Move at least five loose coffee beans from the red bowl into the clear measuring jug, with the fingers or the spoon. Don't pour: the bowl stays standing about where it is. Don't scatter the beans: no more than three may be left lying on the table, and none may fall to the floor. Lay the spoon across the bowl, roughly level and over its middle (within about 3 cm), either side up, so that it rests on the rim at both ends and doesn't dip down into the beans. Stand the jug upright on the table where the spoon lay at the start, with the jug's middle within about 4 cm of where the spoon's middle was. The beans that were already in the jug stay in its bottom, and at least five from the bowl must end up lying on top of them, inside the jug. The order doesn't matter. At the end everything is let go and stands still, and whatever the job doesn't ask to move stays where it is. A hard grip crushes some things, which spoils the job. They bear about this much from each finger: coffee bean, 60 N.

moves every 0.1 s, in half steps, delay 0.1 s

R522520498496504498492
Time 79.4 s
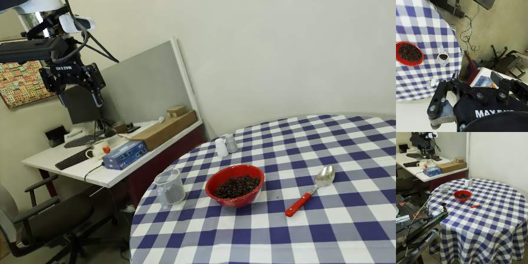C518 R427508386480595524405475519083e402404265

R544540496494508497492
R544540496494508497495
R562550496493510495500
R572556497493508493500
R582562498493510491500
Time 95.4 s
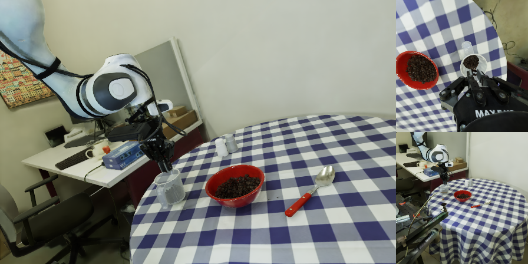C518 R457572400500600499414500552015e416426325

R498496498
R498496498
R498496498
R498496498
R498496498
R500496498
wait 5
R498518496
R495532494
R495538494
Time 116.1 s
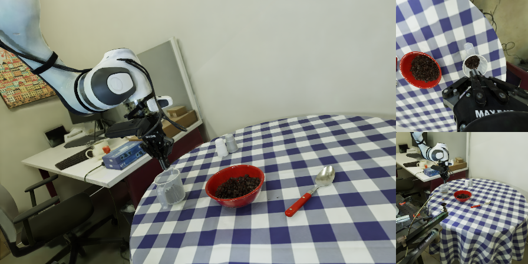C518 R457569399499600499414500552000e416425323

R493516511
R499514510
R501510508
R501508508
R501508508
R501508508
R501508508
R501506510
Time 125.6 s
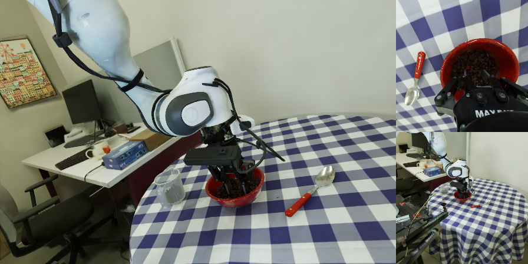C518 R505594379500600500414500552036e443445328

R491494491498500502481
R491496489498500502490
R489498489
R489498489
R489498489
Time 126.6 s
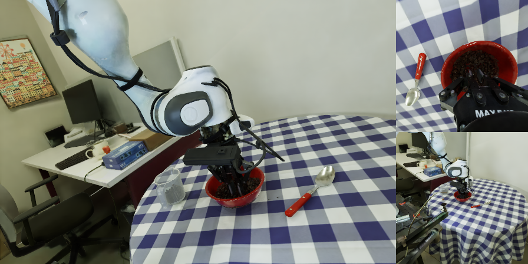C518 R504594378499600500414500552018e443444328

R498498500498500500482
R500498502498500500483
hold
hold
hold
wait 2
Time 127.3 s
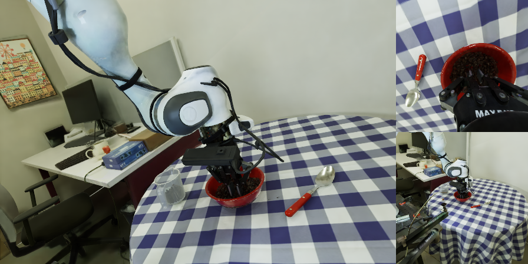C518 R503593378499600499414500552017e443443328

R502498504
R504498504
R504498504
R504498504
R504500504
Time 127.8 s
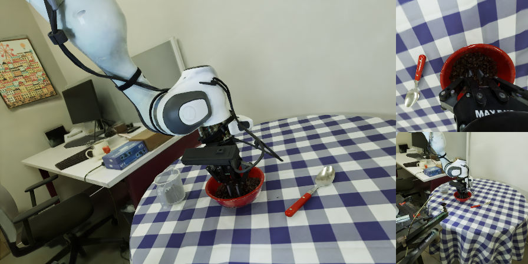C518 R503593378499600498414500551017e442443328

R504500504
R504500504
R504500504
R504500502
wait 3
R502502500500500500514
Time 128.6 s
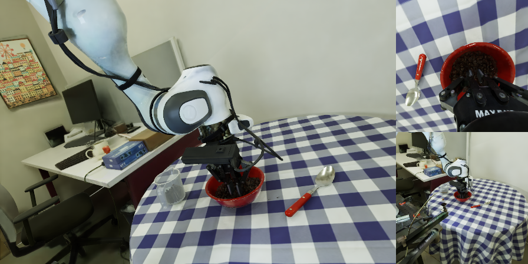C518 R503593378499600499414500552017e442443328

R502502500500500500512
R502502500500500500512
hold
hold
hold
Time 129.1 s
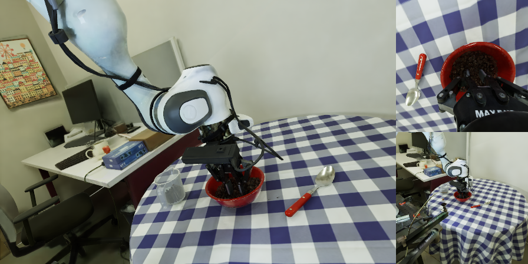C518 R504593378499600499414500552029e443443327

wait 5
R500500500500460500500
R500500500500420500500
R500500500502388502500
R498500500502372504500
R498498500504406504500
R494498501504444502500
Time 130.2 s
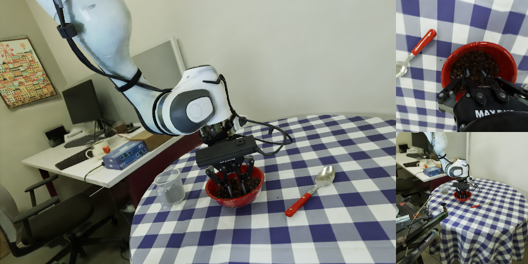C518 R505594378501600497400500496029e446444325

R492496501504472502471
R490496501504484502471
R490498501504490502475
R490498501504492502483
R490498499504494502484
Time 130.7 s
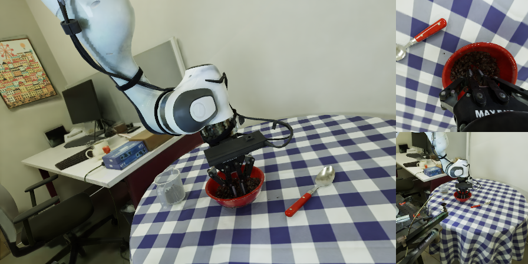C518 R505594378500600497401500486016e448444324

R490498499502496500484
R490498499
R492498499
R492498499
R494500499
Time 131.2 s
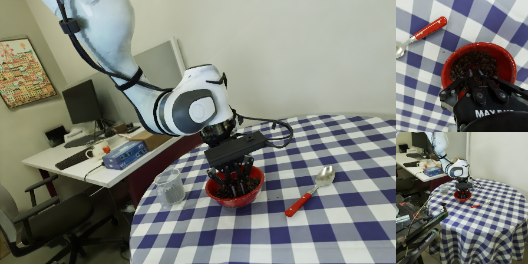C518 R504593378500600499401500484015e448443323

R496500498
hold
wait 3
R502470500500506500490
R502442500500510500490
R489402507500514500490
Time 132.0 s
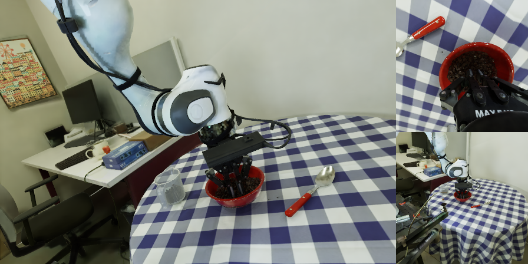C518 R503592378500600499401500484014e447440322

R475366512500518500490
R444356524498520502490
R417358530498520502490
R405390531498518502490
R402420530498516502490
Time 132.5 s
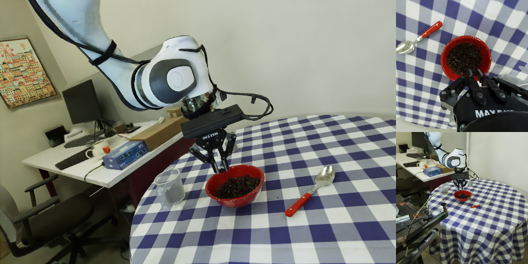C518 R494571385501600500400501492014e438430318

R410444525498516502490
R443466512498512500490
R447478513496512500490
R446486519498514500490
R434488529498514500490
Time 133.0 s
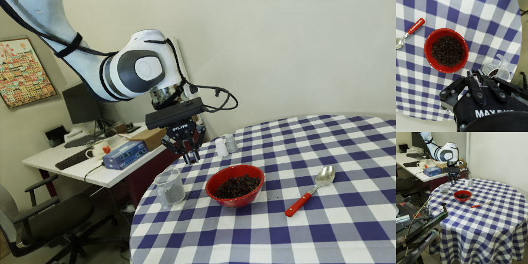C518 R478566389500600499400500498014e429423317

R450488525498512500490
R447490529498512498490
R447494531500512498490
R447496531500512498490
R453496531500510498490
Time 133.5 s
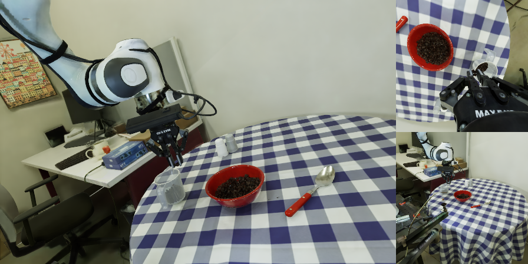C518 R465567395499600498400499503014e424423319

R465502528502510498490
R478506524502510498490
R488510521502510498490
R494514521502510498490
R496514520502508498490
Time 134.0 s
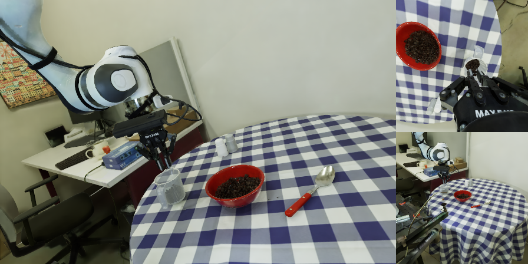C518 R457568397499600498400499506014e421423320

R496516522502508498490
R496516522502508498490
R496514524502508498490
R498512524504506498490
R504508524504506498490
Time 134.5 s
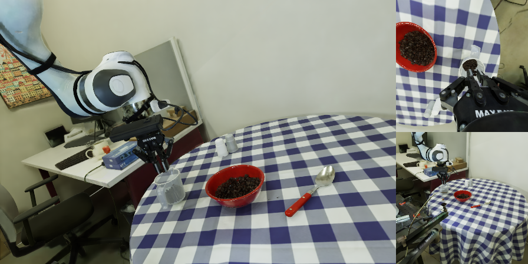C518 R454571398499600497400499508014e420424321

R508506521502506498490
R510504519502506498490
R512502519
R512502519
R512502519
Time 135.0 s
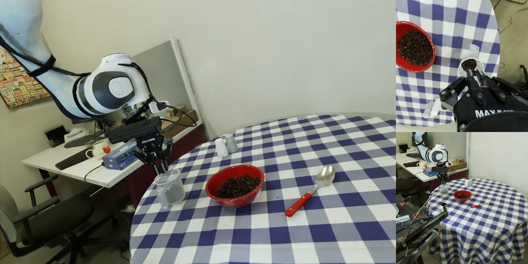C518 R454571398499600498400499509014e420425322

R512502517
R510502515
R507502509
R505502506
hold
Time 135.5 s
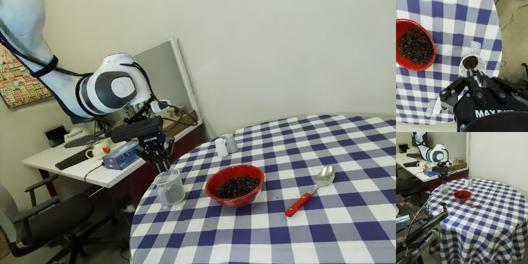C518 R455571400500600499401500511014e420426323

hold
hold
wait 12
R499514494
R499528492
R499534490
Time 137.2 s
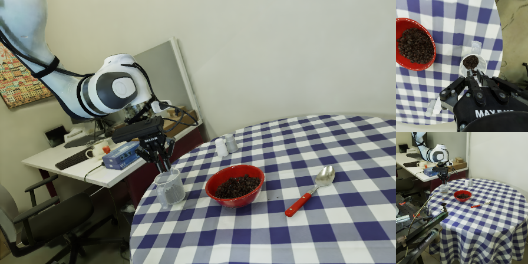C518 R455572400500600498401500511014e420426324

R499542492
R502542496
R502538498
R502534500
R500530500
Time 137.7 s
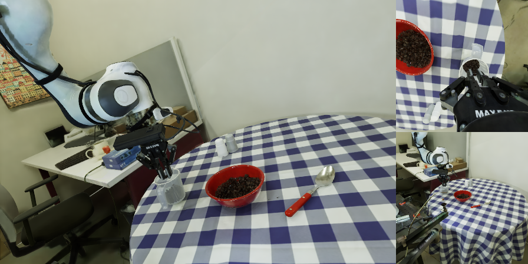C518 R455577398500600497401500511014e421428326

R500530502
R500530502
R500526502
R500520504
R500514504
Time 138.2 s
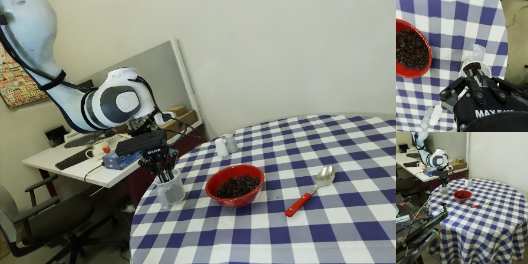C518 R455581397500600497401501511014e421430327

R501510506
R501510506
R501510506504498502514
R500510504504500502508
R498508502502498502508
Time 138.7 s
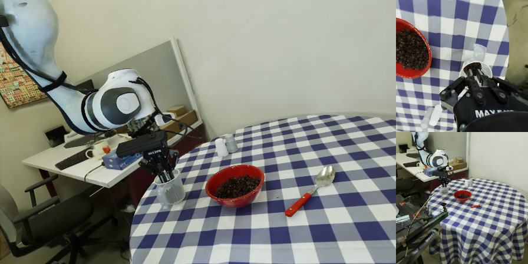C518 R455581398501600498401501511021e422430328

R498504502
R500500500
hold
hold
hold
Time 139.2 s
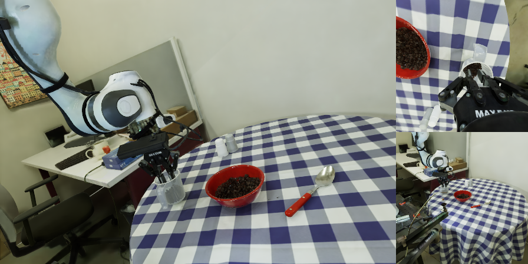C518 R455582398500600499401500510021e422431328

hold
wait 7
R500468500
R500438500
R513398491
R528370477
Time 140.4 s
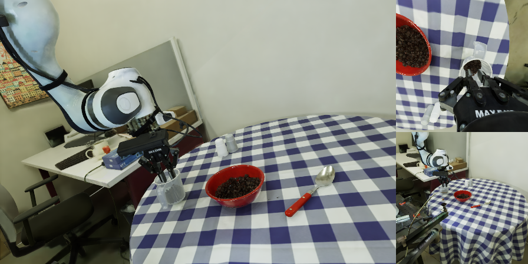C518 R456577400500600500401500510021e422428325

R552394459496508500500
R571432443496516500500
R580474432494522501500
R560500440494518501500
R559512446494520503500
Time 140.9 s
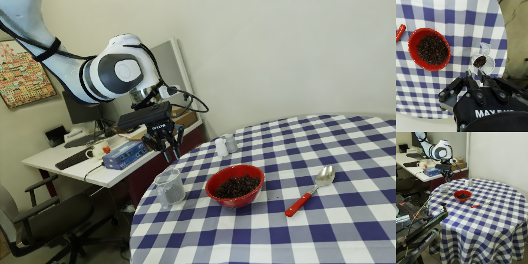C518 R469563394501600501402501519021e423422317

R560514452496522502500
R572516453496524502500
R560516460496520502500
R567520463496520500524
R571520467496522500524
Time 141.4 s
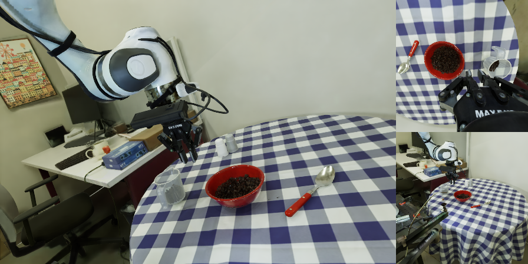C518 R481565386500600500405500532024e427422316

R581522466496524500520
R568520473496520500511
R572522471496522502500
R573522471496524502500
R583522466496526502500
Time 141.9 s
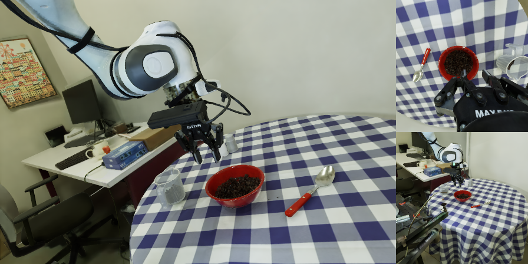C518 R494567380500600501410500544045e432424316

R570520471496522502500
R572522471496522502500
R573522471496524502500
R581522468494526503500
R568520473494522503500
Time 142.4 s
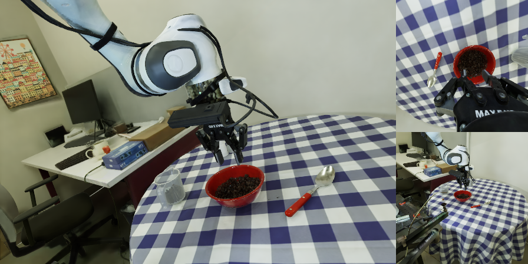C518 R508569374500600501417500556045e437428316

R570522473494524503500
R574524473496526502500
R581526468496530502500
R568524473496524502500
R570530471494526503500
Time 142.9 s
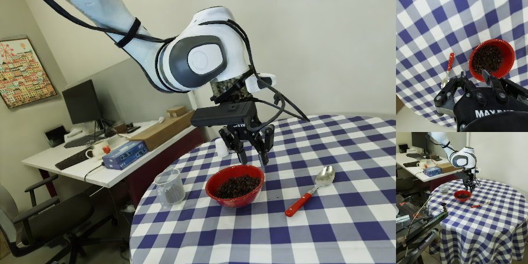C518 R522571368500600501425499566045e443432317

R570538473494526503500
R570540475496526502500
R566540477496524502500
R556540480496524502500
R545536486494522503500
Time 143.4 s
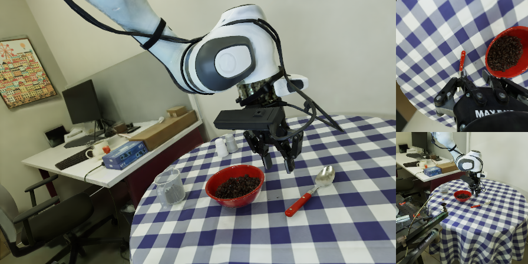C518 R534576362500600501434499575045e449438318

R535532491494520503500
R530528495496516502500
R524524496496514502500
R522520494496514502500
R519518492496514502500
